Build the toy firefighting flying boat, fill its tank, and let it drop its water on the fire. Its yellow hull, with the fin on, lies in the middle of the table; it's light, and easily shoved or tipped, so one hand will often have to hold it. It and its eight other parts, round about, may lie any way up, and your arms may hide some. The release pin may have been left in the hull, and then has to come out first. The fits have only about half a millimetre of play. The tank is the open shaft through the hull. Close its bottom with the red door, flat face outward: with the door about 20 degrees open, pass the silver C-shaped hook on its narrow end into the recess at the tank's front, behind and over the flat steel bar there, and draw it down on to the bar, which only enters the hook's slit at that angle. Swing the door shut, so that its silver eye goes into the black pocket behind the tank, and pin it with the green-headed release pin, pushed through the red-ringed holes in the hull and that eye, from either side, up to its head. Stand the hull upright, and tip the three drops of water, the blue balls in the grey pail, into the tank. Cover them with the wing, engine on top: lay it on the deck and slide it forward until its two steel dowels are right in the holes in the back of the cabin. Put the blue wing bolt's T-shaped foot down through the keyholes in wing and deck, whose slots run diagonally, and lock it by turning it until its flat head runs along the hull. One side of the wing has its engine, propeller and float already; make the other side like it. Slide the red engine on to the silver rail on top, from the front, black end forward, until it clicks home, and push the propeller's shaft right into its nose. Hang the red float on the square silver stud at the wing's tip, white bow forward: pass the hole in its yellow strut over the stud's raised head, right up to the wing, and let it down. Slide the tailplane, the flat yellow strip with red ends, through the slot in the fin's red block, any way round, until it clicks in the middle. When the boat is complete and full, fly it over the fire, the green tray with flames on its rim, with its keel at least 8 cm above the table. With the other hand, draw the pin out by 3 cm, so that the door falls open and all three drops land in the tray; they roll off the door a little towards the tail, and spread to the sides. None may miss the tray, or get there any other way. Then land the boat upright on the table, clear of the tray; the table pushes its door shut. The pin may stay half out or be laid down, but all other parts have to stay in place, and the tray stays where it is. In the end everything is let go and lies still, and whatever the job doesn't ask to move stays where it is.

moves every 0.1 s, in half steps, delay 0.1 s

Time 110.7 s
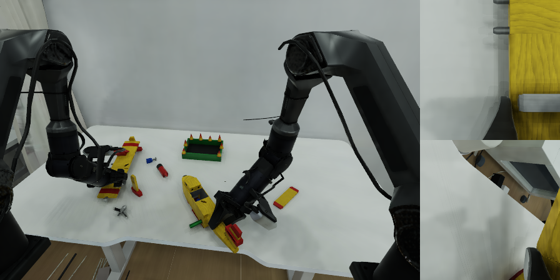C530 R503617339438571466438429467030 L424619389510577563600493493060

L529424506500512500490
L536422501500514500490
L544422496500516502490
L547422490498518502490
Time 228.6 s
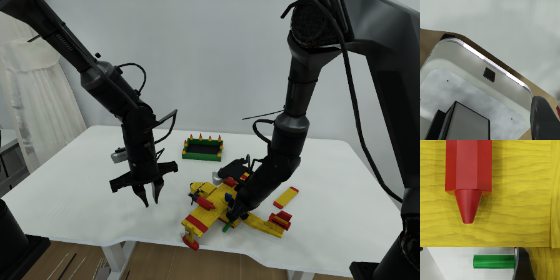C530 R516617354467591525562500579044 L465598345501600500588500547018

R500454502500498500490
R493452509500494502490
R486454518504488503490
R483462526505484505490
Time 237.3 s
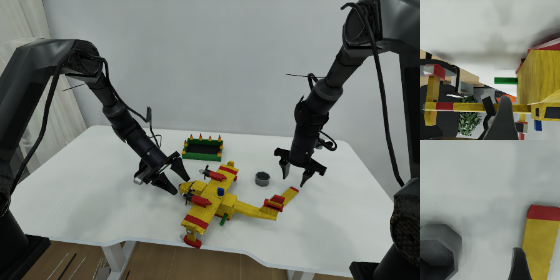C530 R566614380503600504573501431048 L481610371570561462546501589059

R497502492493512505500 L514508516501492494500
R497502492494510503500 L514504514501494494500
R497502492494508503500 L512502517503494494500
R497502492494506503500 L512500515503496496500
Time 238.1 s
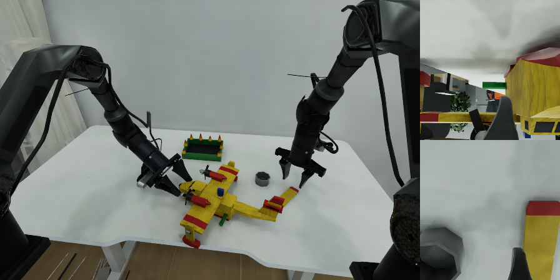C530 R566614379500600501568501426048 L482612372573559465543500590059

R499500496 L507494509
L505494507
L505496505
L503498504
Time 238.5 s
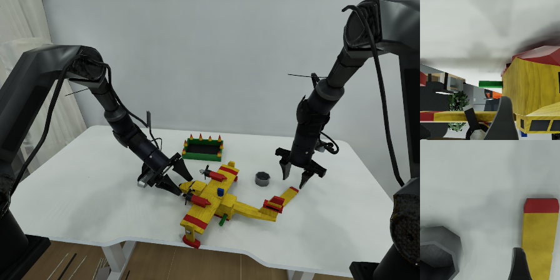C530 R566614378500600500567500426048 L483612373573559466542499591059

hold
hold
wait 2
R498518500 L515508492500504500500
R498532502 L526514486500506498500
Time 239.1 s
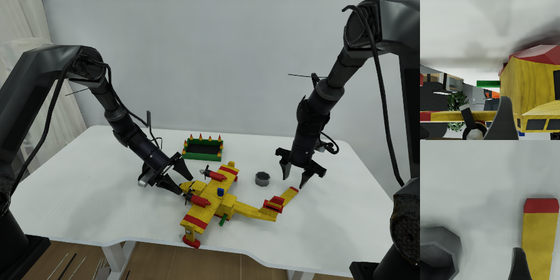C530 R566615378500600500567500426048 L483612374574559467542499591059

R497540504 L534516483500506498500
R497530506 L528514486
R497524510 L521514489
R497520510 L517514492
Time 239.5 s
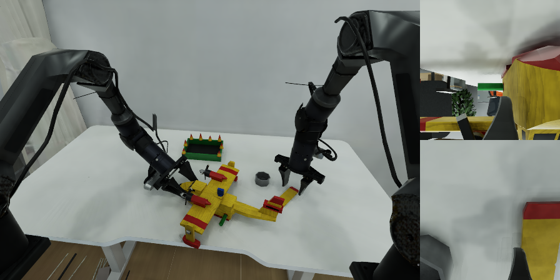C530 R566621377500600498567499426048 L488614371574558464544499590059

R497520510 L515514492
R497518508 L513512494
R497516508 L513512494
R497516508 L513514494
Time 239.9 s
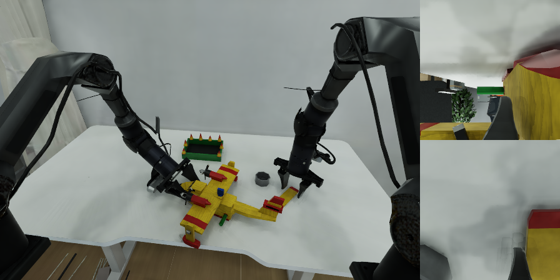C530 R566624377500600498567499426048 L490616370574558465544499590059

R497516508 L513514492
R497512508 L509510495
R497506508 L506508497
R497502508 L502506498
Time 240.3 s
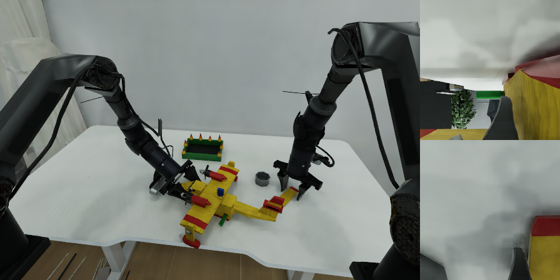C530 R566626377500600498567499426048 L491617370574558465544499590059

R497500508 L502504498
R497500506 L502504498
R497500506 L500504498
L500504498
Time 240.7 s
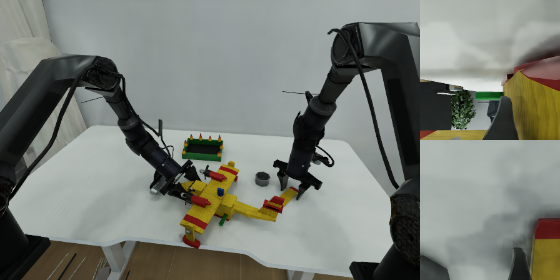C530 R566626378500600499567500426048 L492617370573558465544498590059

hold
hold
hold
R500500500500500500460 L500500500500502500460
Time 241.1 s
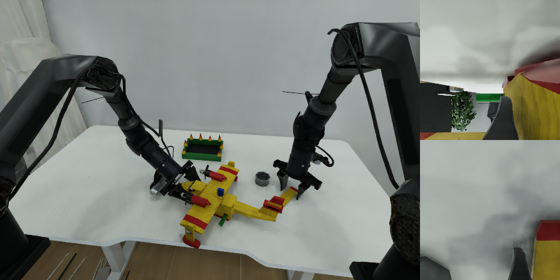C530 R566626378500600500567500426048 L492617370573558465544498590059

R500500498500500500460 L500500500500502500460
R500500500500500500467 L500500500500502500460
R500500500500500500472 L500500500500502500460
R500500498500500500472 L500500500500502500460
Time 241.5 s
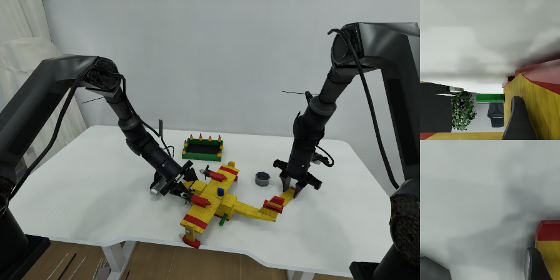C530 R566626378500600500567500426029 L492617370573558465545498590044

R500500498500500500472 L500500500500502500460
hold
hold
hold
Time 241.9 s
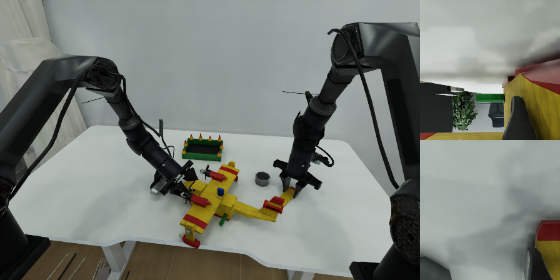C530 R566626378500600500567500426029 L492617370573558464545499589044

hold
R500490498
R499480496498498498490
R491458491498492498490
R482438488498486498490
R469426480498472498490
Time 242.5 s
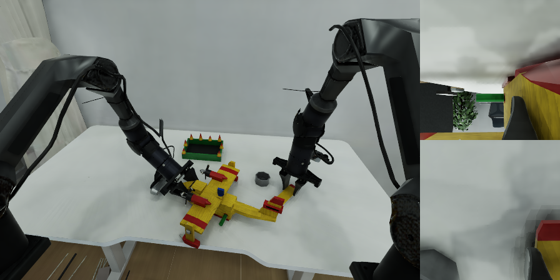C530 R564621379500600501568501427029 L492617370573558464545498589044

R460422471496462499490
R453426462496456497490
R452432456496454497490
R462452459496464497490
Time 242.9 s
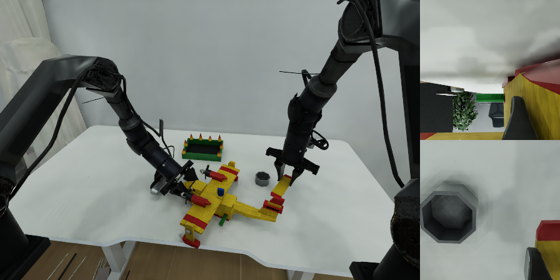C530 R556609376499600502582501442029 L492617370573558464545498589044

R477470465497476496490
R488482471497486496490
R495486476497488496490
R493486481498490498490
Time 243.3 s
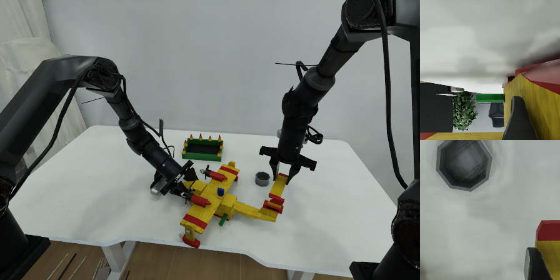C530 R552606371500600501587501450029 L492617370573558464545498589044

R496488486500492498490
R498492484500494498490
R498494482
R498494486
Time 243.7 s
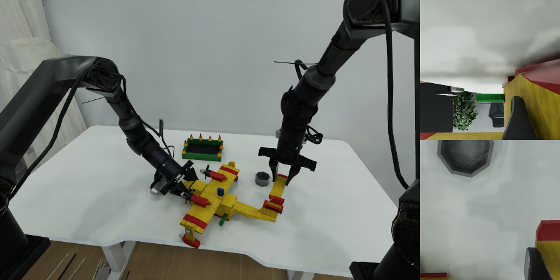C530 R551605369500600500588500452029 L492617370573558464545498589044

R499494492
R502492498
R502494500
R502494500
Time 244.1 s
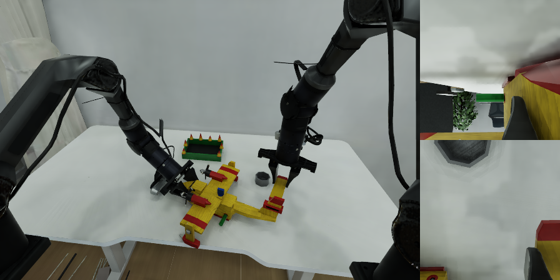C530 R551605368500600500588500453029 L492617370573558464545498589044

R504494499
R502496498
R502498498
hold
hold
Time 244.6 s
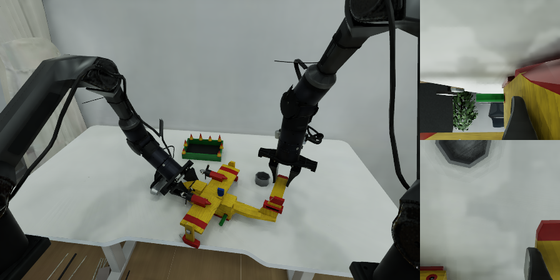C530 R551604368501600500589500453029 L492617370573558464545498589044

hold
R497500494
R495500491
R494500489
R495500491
R495500495
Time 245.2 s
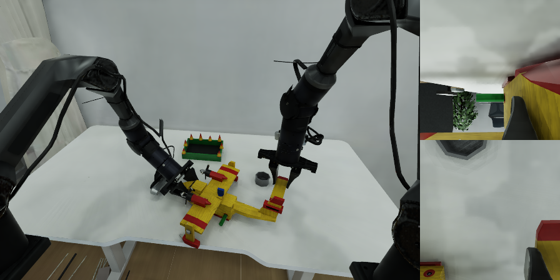C530 R551604366501600499589499454029 L492617370573558464545498589044

R496500497
R495500495
R495502495
R495502495
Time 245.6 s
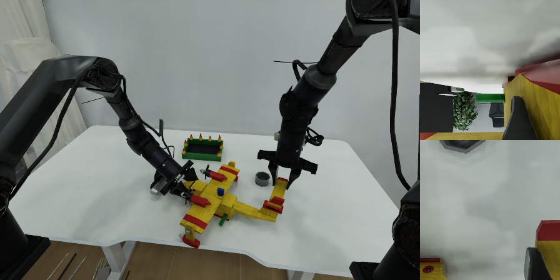C530 R550604365501600500589499454029 L492617370573558464545498589044

R495502493
R496500497
hold
hold
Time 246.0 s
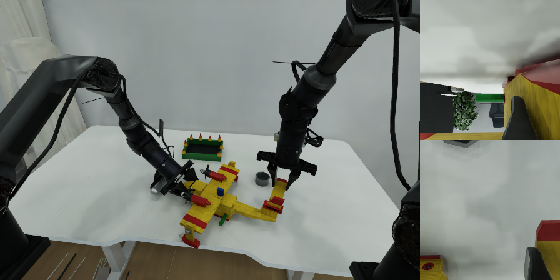C530 R550604364501600500589499453029 L492617370573558464545498589044

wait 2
R499504496496500503508
R497506492493500505500
R497504490497502504500
R495502493500502502500
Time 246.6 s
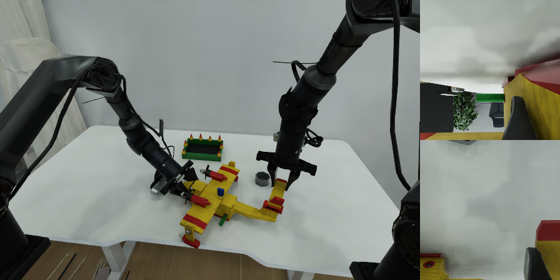C530 R549604364500600500589500455030 L492617370573558464545498589044

R497500490504506499500
R498498486506506497500
R496498488
R495498493502498498500
